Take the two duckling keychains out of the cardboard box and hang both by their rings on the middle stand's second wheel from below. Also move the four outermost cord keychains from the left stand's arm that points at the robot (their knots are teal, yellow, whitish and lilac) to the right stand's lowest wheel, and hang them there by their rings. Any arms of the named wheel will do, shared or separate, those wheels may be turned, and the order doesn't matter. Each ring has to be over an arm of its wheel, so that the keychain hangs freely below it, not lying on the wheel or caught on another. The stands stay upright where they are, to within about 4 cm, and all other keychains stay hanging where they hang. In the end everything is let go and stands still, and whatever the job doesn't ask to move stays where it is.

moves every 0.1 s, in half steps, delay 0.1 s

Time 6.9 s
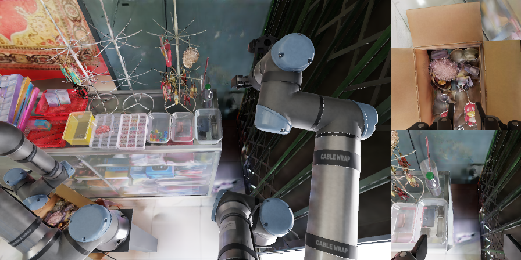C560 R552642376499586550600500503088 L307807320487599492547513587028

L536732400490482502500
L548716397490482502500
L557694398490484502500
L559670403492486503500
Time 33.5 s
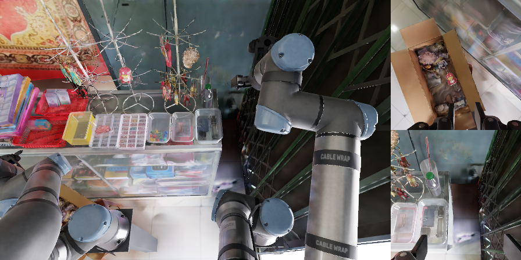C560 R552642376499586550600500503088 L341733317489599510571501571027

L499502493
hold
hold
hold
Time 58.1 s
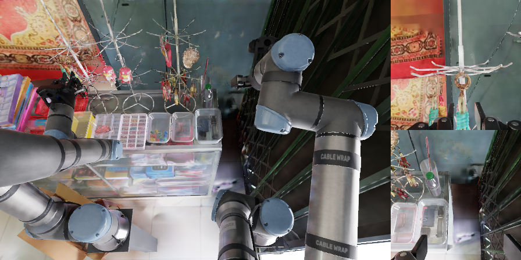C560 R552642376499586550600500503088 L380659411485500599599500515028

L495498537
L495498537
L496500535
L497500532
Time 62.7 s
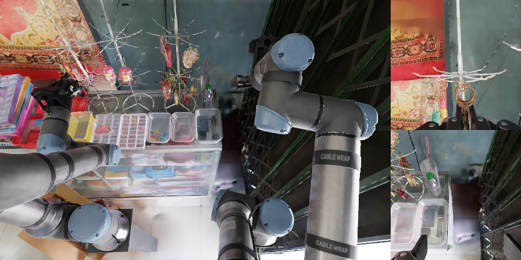C560 R552642376499586550600500503088 L382655404485500599599500515010

L500500496
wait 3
L521504502496504498490
L575516504489520500490
L652534500478542501490
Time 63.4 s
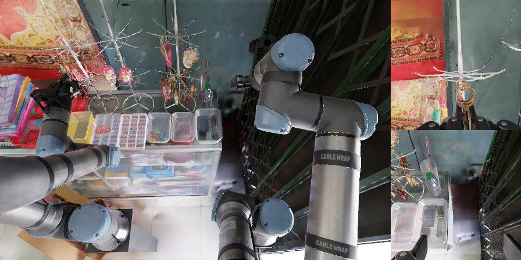C560 R552642376499586550600500503088 L382655403486500599599500514010

L732556481467566506490
L702550480470558505490
L742568453465572507490
L758584421459580509490
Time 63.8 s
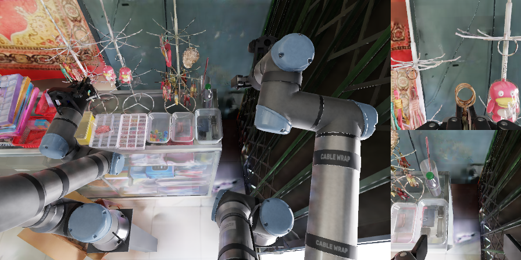C560 R552642376499586550600500503088 L404660402507511599600502493010

L709570428468566508490
L713580404466570509490
L688580395468564508490
L656570404473554508490
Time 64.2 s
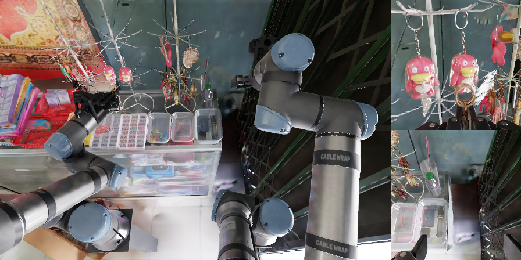C560 R552642376499586550600500503088 L431669394534526590593502464010

L609552427480540507490
L565532454488524503490
L534518476493514501490
L516508487497506501490
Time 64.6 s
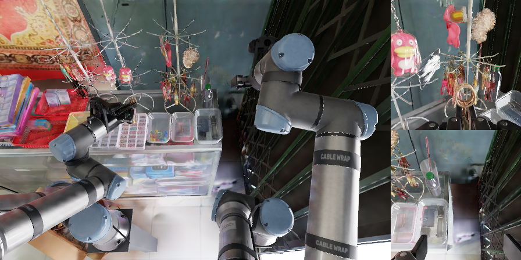C560 R552642376499586550600500503088 L447676384550535579585500447010

L507504494
L503502497
hold
hold
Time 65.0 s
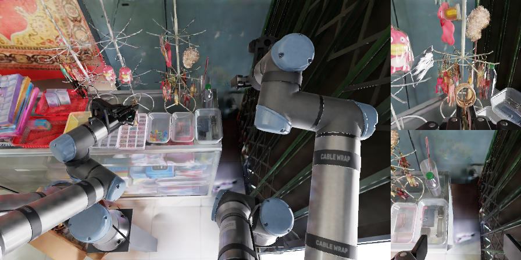C560 R552642376499586550600500503088 L448676383551536578584500446010

hold
L504502506
L513504521500496500490
L529510545502490501490
L548516571504484500490
L568524590509478499490
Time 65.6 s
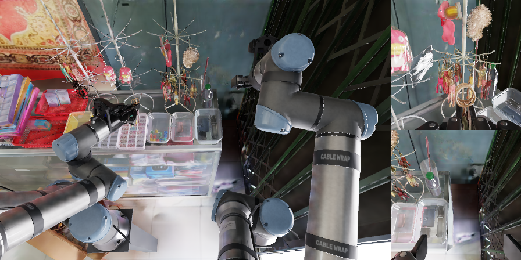C560 R552642376499586550600500503088 L450677386549536580585501448010

L588534599512474498490
L604544597512470497490
L614552585516468494490
L617558567517466492490
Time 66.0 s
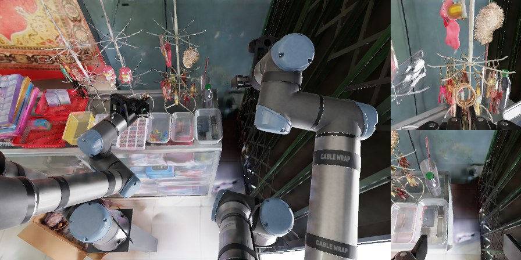C560 R552642376499586550600500503088 L459681397541532585590502456010

L610562547517468490490
L599562527515472489490
L582558511513476490490
L560546502510482491490
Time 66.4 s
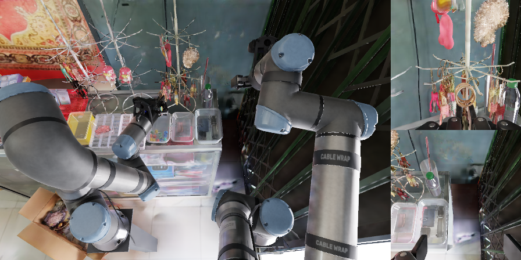C560 R552642376499586550600500503088 L473689404529524593595502470010

L539530499507488494490
L522518499504494495490
L512510498
L506504501
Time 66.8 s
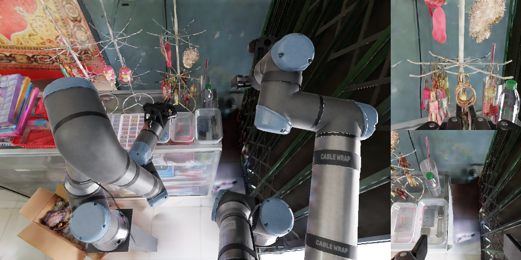C560 R552642376499586550600500503088 L477692404525521594597500474010

L504502502
hold
hold
hold
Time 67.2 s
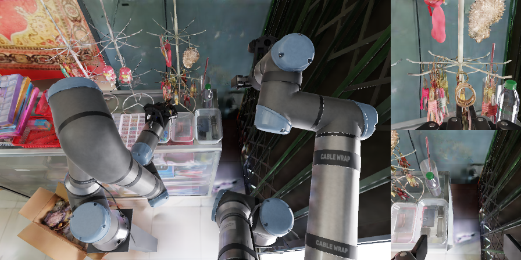C560 R552642376499586550600500503088 L478693404525521594597500474010

L503502512
L506506522
L506506531
L509508534
L508510536
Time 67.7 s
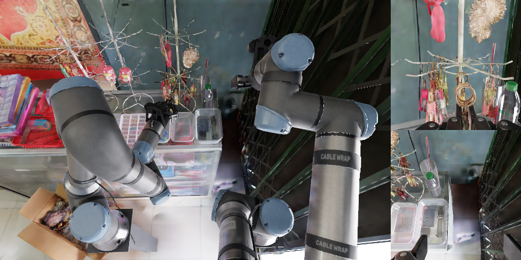C560 R552642376499586550600500503088 L479693406525521595597499474010

L509510534
L508510532
L507510529504498502490
L506508527506498501490
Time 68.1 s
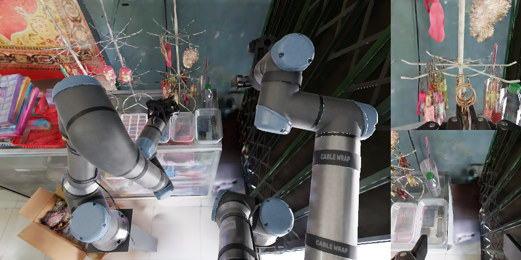C560 R552642376499586550600500503088 L480694410525521595597499474010

L507506525509498499490
L506506522510500498490
L505506519510500498490
L503504519510500498490
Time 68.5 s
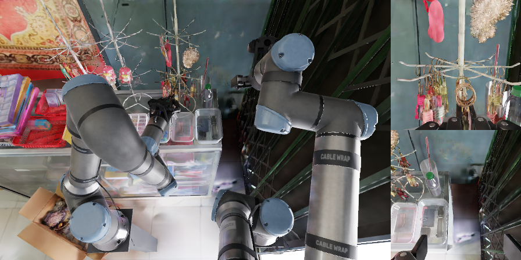C560 R552642376499586550600500503088 L480695413525517595597500475010

L504504515507500499490
L503504514507500499490
L503504512507500499490
L502504512510500498490
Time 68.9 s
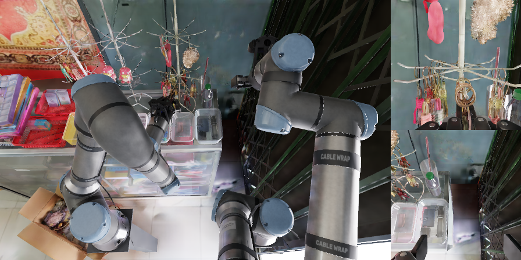C560 R552642376499586550600500503088 L481695415525514596597500475010

L502504510510500498490
L502504510510500498490
L503504508507500499490
L501502507507500499490
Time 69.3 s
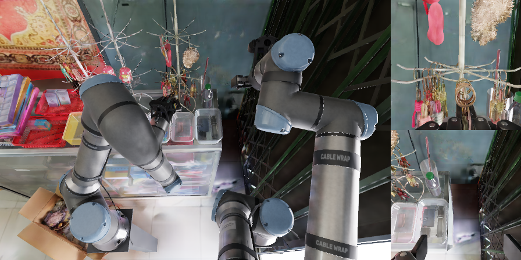C560 R552642376499586550600500503088 L481696416525510596597500475010

L501502507507500499490
L501502507507500499490
L501502507507500499490
L501504507507500499490
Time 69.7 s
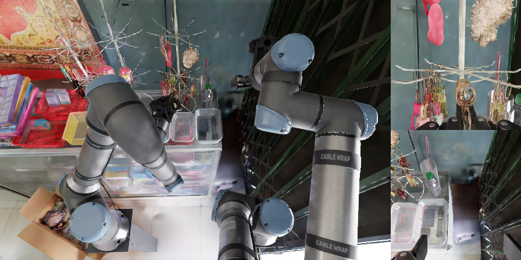C560 R552642376499586550600500503088 L481696418525507597597500475010

L501504507507500499490
L501504507507500499490
L501502507507500499490
L501502507
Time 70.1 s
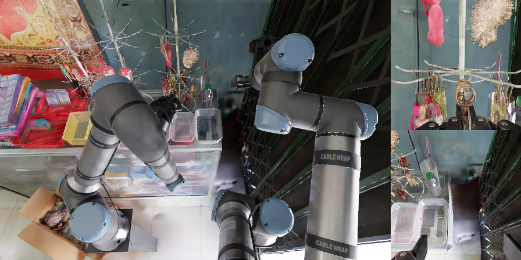C560 R552642376499586550600500503088 L482697418525504597597500475010

L500502504504500500522
L501502503502500501522
L499500502502500501522
L500500500500500500522
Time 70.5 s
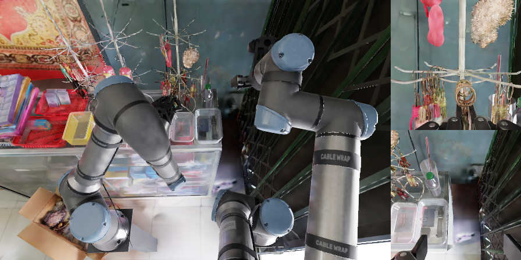C560 R552642376499586550600500503088 L482697419525502597597500475018

L500500500500500500513
hold
hold
hold
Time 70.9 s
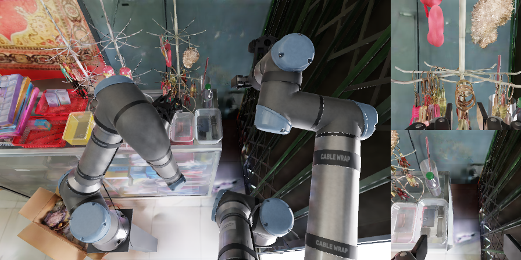C560 R552642376499586550600500503088 L482697419525502597597500475032

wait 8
L498494473496500500500
L489484415486500503500
L469474363476500505500
L457472351475500507500
